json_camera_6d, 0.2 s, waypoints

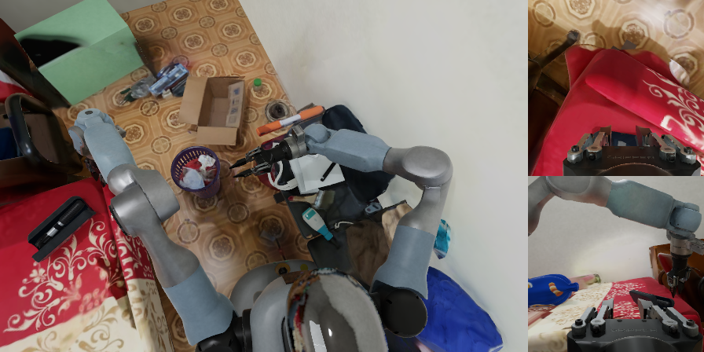R -94 -14 872, -90 38 -20, -43 -79 44, 33. L -580 22 976, -40 52 75, 76 65 -4, 33. Camera 1230, 0 -34 -94
{"right": {"position": [-0.094, -0.014, 0.872], "rotation": [-0.010, -0.486, -0.874, -0.430, -0.787, 0.443], "gripper": 0.033}, "left": {"position": [-0.580, 0.022, 0.976], "rotation": [0.505, -0.557, 0.659, 0.762, 0.646, -0.039], "gripper": 0.033}}

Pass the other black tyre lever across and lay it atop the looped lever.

{"right": {"position": [-0.094, -0.014, 0.872], "rotation": [-0.011, -0.487, -0.873, -0.429, -0.787, 0.444], "gripper": 0.034}, "left": {"position": [-0.580, 0.024, 0.976], "rotation": [0.502, -0.557, 0.662, 0.763, 0.646, -0.035], "gripper": 0.034}}
